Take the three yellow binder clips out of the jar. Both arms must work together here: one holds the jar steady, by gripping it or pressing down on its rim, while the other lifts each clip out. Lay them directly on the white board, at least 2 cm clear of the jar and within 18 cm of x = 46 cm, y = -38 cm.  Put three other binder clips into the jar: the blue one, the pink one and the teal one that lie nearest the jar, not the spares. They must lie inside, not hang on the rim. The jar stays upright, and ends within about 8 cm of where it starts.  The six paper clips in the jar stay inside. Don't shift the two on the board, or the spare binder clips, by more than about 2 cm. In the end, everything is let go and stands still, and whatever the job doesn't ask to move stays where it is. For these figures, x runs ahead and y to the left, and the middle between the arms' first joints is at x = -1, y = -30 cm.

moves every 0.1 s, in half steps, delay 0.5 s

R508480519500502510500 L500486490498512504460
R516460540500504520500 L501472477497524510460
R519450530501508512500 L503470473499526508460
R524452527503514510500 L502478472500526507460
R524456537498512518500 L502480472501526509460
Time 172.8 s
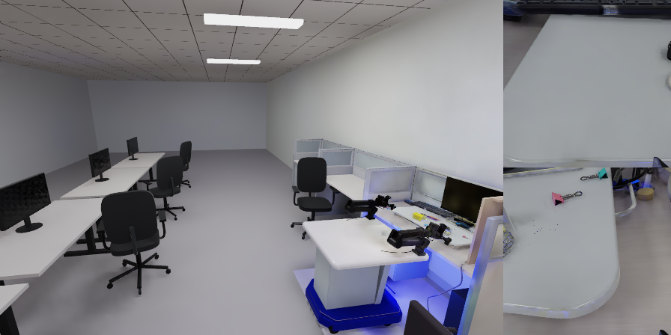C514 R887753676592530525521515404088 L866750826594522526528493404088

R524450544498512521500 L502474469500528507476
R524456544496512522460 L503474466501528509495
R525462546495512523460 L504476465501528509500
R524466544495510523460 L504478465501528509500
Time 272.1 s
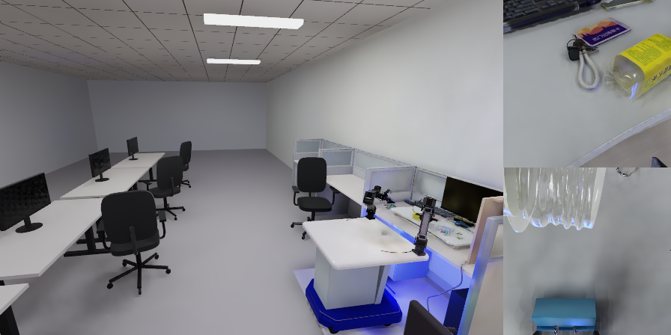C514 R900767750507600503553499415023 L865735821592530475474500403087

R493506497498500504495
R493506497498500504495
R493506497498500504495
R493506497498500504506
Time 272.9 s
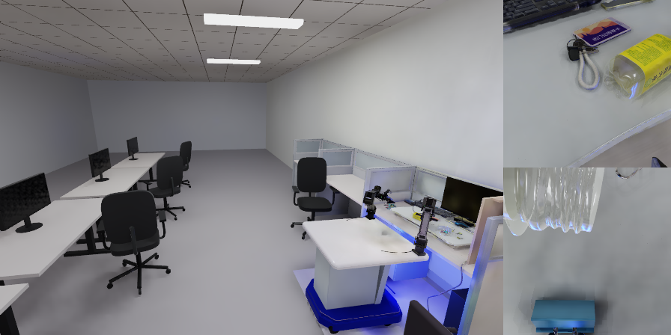C514 R900767750507600503553499415010 L865735821592530475474500403087

R496504498
R496504498
R496504498
R496504498
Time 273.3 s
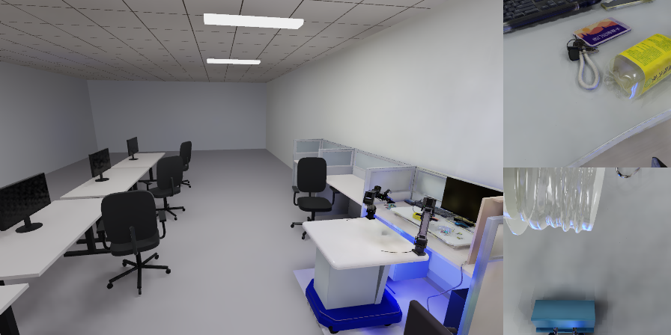C514 R900767750507600503553499415010 L865735821592530475474500403087

R496504498
R496504498
R496504498
R498504497
R498504497
R496480498
R496458498
R503424500502506499500
R506402501503510498500
R510406480504516495500
R515418460504522495500
R531440443504524495500
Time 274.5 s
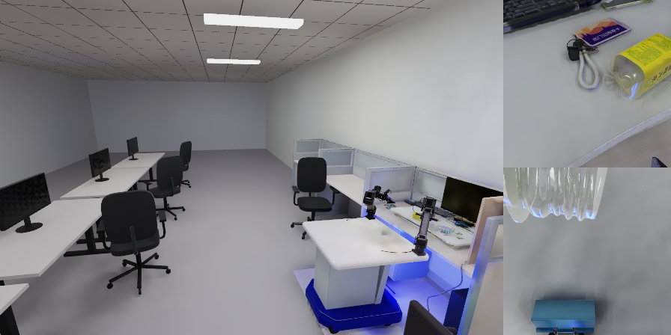C514 R899765749504600502553499415010 L865735821592530475474500403087

R541456434503524493500
R543470432501522494500
R528480457501514494500
R528484457501512494500
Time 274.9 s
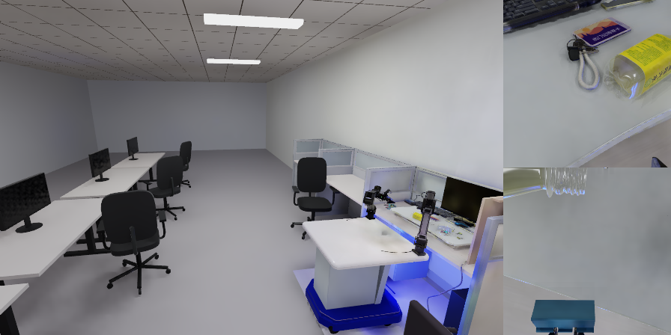C514 R899749748504600503547500412010 L865735821592530475474500403087

R534486448501516494500
R545486433503520493500
R533486457503512493500
R532498465503512493500
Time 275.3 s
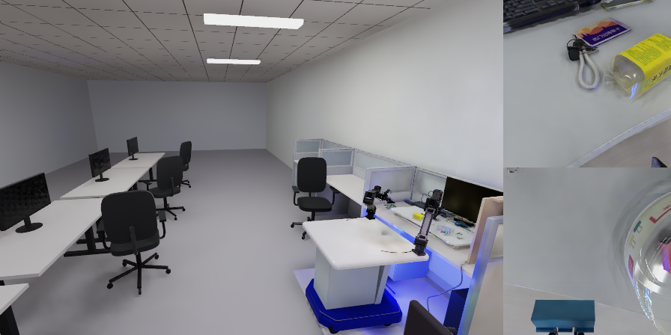C514 R906744736505600502534500406010 L865735821592530475474500403087

R534512458503514493500
R538514453503516490500
R535526473505512489500
R524536495505508489500
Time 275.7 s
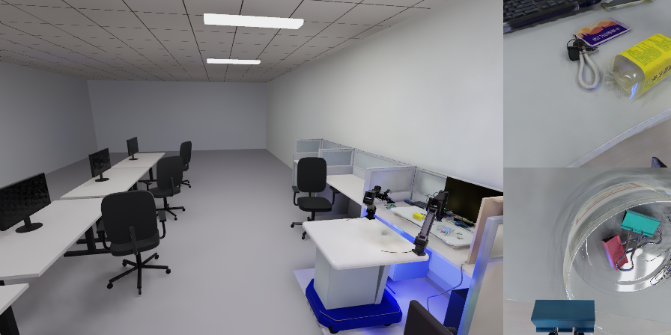C514 R911744725505600500524499403010 L865735821592530475474500403087

R521538505503506490500
R521522505503504490500
R522514504503504490500
R521512502501502492500
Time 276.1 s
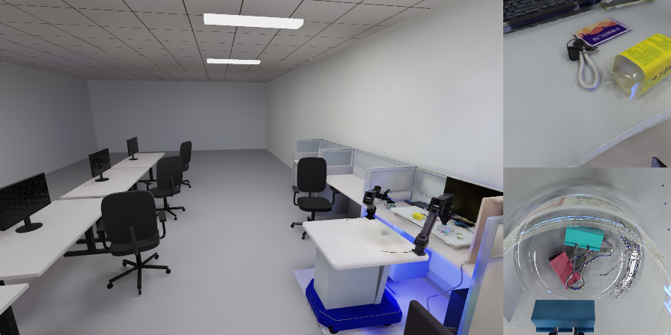C514 R915750717505600500516499401010 L865735821592530475474500403087

R520512500503502493500
R519512499501502494500
R517510500501502494500
R518508502501500494500
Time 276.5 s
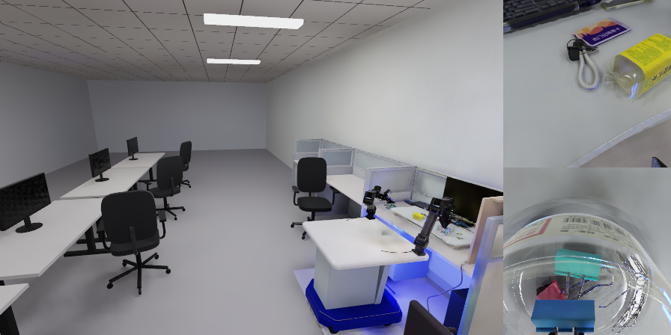C514 R916757718505600500515499401010 L865735821592530475474500403087

R518508502501500494500
R516508501503500493500
R514502499503500493500
R513496501503500493500
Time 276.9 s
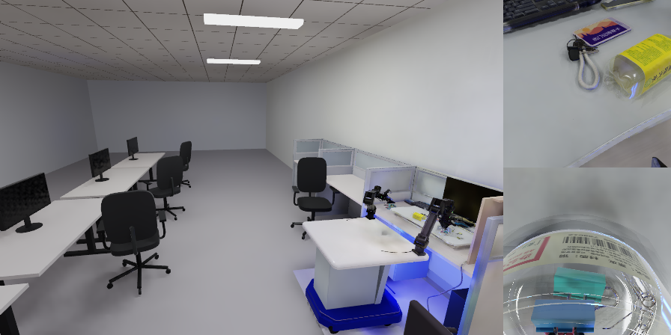C514 R917761718506600500514499401010 L865735821592530475474500403087

R511496502
R508494501
R508494501
R508494501
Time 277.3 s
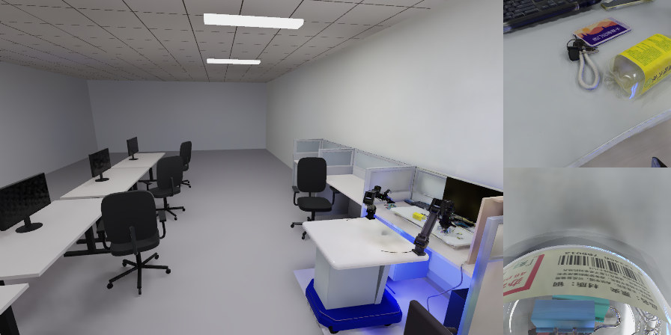C514 R918763718506600500514500401010 L865735821592530475474500403087

R508494501
R510494500
R509496499
R507496500
R507494500
R507494500
R506494501
R506494501
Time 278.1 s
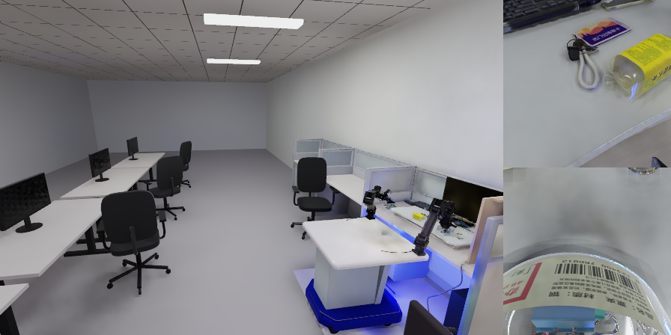C514 R919764718507600501513500401010 L865735821592530475474500403087

R507494500500500497514
R507494500500500497510
R507496500
R506496501
R506494501
R507494500
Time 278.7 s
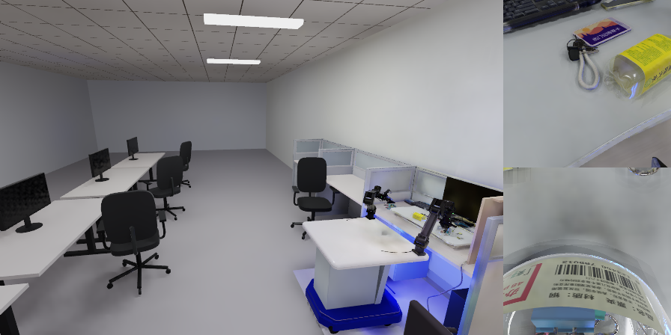C514 R919764718507600501513500401015 L865735821592530475474500403087

R502466499
R494438499
R488412497502500486500
R482396496502500476500
R483388490504498468540
R484392482503498466540
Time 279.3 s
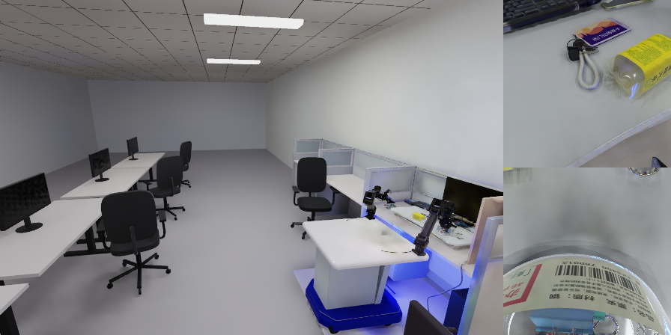C514 R919762718507600501514500401020 L865735821592530475474500403087

R488392477504500468540
R488392477502500469534
R488402479502500472521
R490412483503500473508
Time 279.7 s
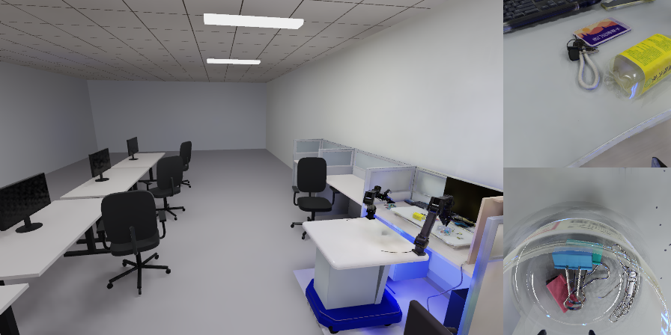C514 R915745718517598503515500401034 L865735821592530475474500403087

R496446488502500482500
R503474493500500490500
R505490496
R506492498
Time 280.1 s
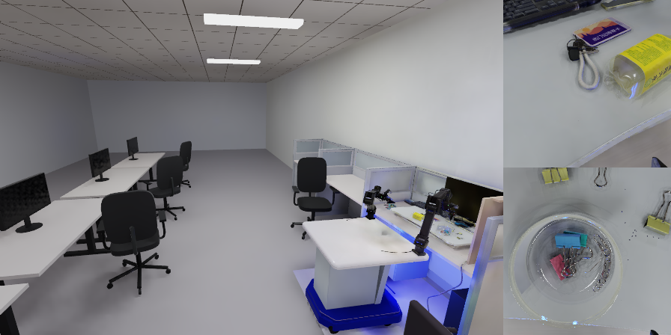C514 R912726714535594506516500401086 L865735821592530475474500403087

R506490498
R508490497
R506490498
R506490498
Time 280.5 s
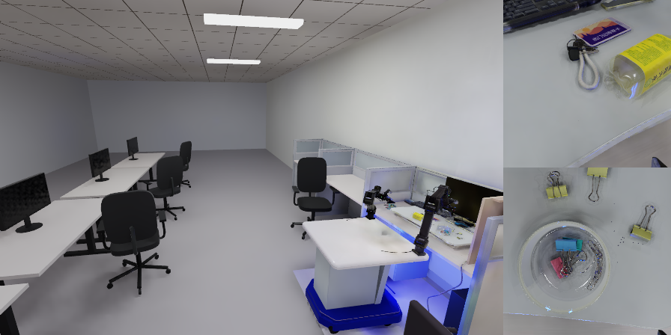C514 R911720713540591507517500401087 L865735821592530475474500403087

R506490498
R506490498
R506490498
R507490500
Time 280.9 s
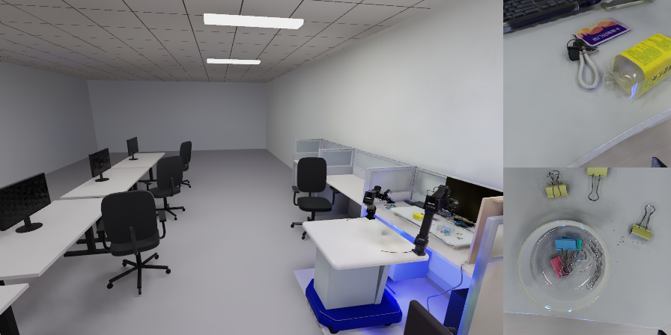C514 R911720713540592507517500401087 L865735821592530475474500403087

R506490498
R506490498
R506492498
R506492498
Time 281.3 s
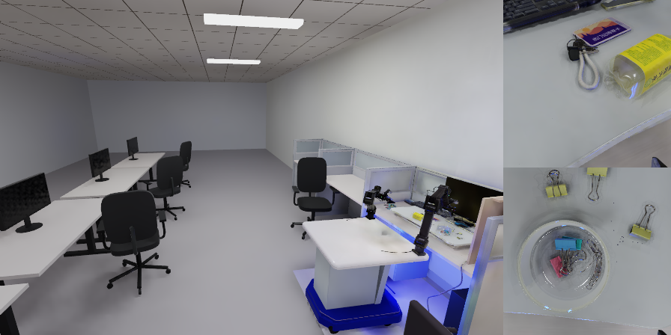C514 R911720713540592507517500401087 L865735821592530475474500403087

R507492500
R509490499
R509490499
R507490500
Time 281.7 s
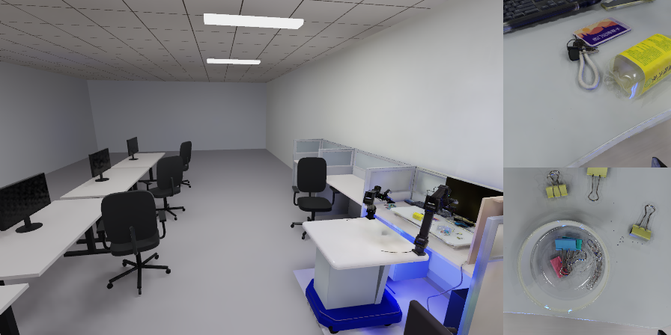C514 R911720713540592507517500401087 L865735821592530475474500403087

R507492500
R506492498
R506492498
done
